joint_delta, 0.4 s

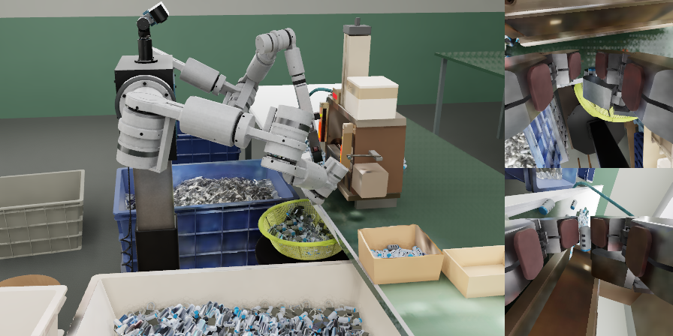R joints -13 67 -17 -72 23 -30 -53, 553 91 82, 20 97 -14, -23 19 96, 17. L joints -153 -100 139 -88 -42 115 -61, 586 82 107, 23 -17 -96, -19 -97 13, 31. Camera 84 -1769 769, 13 93 -34, 99 -14 0

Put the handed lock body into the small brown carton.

R500498500500499499499499 L477495486502485519497506
